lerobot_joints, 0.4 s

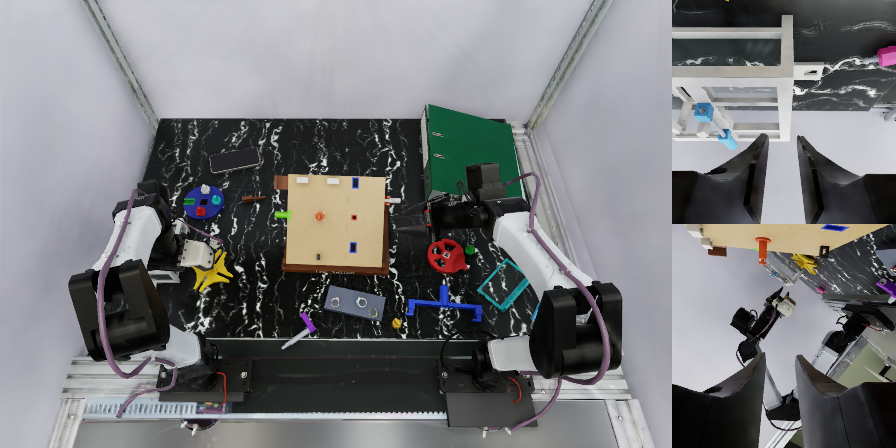R joints 7 78 54 -33 -49 83, 276 -117 210, 27 79 -56, -77 -18 -62, 24. L joints 15 84 55 -58 -14 105, 232 447 101, 1 24 -97, -100 -1 -1, 25. Camera -178 10 968, 51 1 -86, 0 -100 -1
{"right_j1.pos": 7.0, "right_j2.pos": 78.2, "right_j3.pos": 53.7, "right_j4.pos": -32.8, "right_j5.pos": -48.8, "right_j6.pos": 83.4, "right_grip.pos": 28, "left_j1.pos": 15.3, "left_j2.pos": 83.9, "left_j3.pos": 55.4, "left_j4.pos": -57.6, "left_j5.pos": -13.7, "left_j6.pos": 105.0, "left_grip.pos": 29}

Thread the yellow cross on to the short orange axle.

{"right_j1.pos": 7.0, "right_j2.pos": 78.2, "right_j3.pos": 53.7, "right_j4.pos": -32.8, "right_j5.pos": -48.8, "right_j6.pos": 83.4, "right_grip.pos": 28, "left_j1.pos": 10.6, "left_j2.pos": 84.7, "left_j3.pos": 58.8, "left_j4.pos": -61.4, "left_j5.pos": -11.6, "left_j6.pos": 97.0, "left_grip.pos": 29}
